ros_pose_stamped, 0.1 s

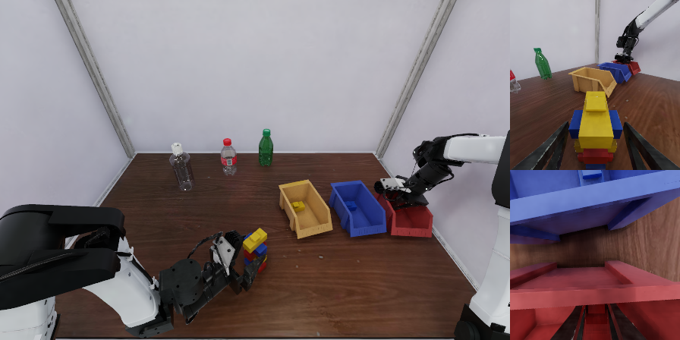R 401 -454 28, 8 29 -95, 100 -6 6, 26. L 205 14 89, 69 -72 -7, -72 -69 0, 71. Camera -80 6 575, 77 0 -63, 0 -100 0
right_pose: {position: {x: 0.4007, y: -0.4542, z: 0.0279}, orientation: {x: -0.717, y: -0.679, z: -0.132, w: 0.080}}
right_gripper: {position: 0.0257}
left_pose: {position: {x: 0.2053, y: 0.0139, z: 0.0892}, orientation: {x: 0.674, y: -0.288, z: 0.625, w: 0.268}}
left_gripper: {position: 0.0709}

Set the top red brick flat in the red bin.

right_pose: {position: {x: 0.4006, y: -0.4542, z: 0.0278}, orientation: {x: -0.717, y: -0.680, z: -0.131, w: 0.081}}
right_gripper: {position: 0.0248}
left_pose: {position: {x: 0.2053, y: 0.0139, z: 0.0893}, orientation: {x: 0.674, y: -0.288, z: 0.626, w: 0.268}}
left_gripper: {position: 0.0715}
